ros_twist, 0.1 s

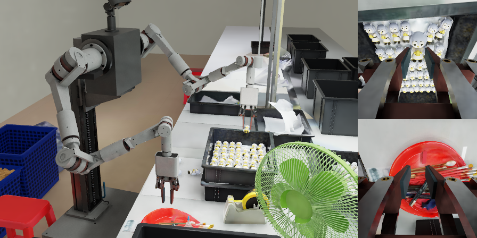R 446 -435 105, 0 0 -100, 99 11 0, 25. L 635 153 218, 3 -22 -98, 99 12 0, 25. Camera 941 -1679 923, -32 88 -34, 94 34 0

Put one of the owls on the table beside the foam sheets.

right_twist: {linear: {x: 0.000, y: 0.000, z: 0.000}, angular: {x: 0.00, y: 0.00, z: 0.00}}
right_gripper: {position: 0.026}
left_twist: {linear: {x: -0.058, y: 0.063, z: -0.005}, angular: {x: 0.01, y: 0.02, z: -0.19}}
left_gripper: {position: 0.010}
